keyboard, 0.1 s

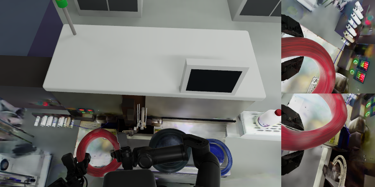R -140 1199 252, -29 88 39, 94 19 27, 55. L -360 1202 215, -16 74 65, 93 -10 35, 52. Camera 1342, 0 88 47, 100 1 0

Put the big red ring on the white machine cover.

R> a4 f1 w4 x41 L> a4 f1 w3 x41
